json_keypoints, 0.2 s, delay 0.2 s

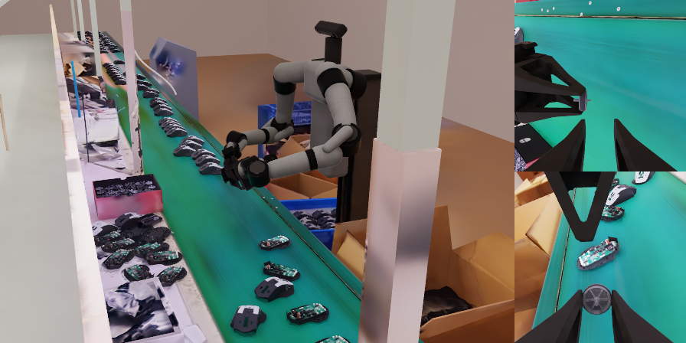R 352 75 143, -5 95 -31, 94 -6 -35, 24. L 355 139 172, -25 -66 -71, -23 75 -62, 23. Camera 916 1763 842, -32 -88 -34, -94 34 0
{"right": {"points": [358.4, -38.6, 180.4, 331.6, 76.6, 150.4, 372.8, 73.8, 135.1]}, "left": {"points": [385.2, 218.1, 256.2, 349.6, 155.0, 158.1, 359.6, 122.5, 185.0]}}

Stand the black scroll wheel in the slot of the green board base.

{"right": {"points": [355.9, -29.2, 178.0, 328.6, 85.7, 149.6, 363.7, 84.7, 136.6]}, "left": {"points": [385.3, 218.0, 256.3, 349.6, 154.9, 158.3, 359.5, 122.7, 184.8]}}
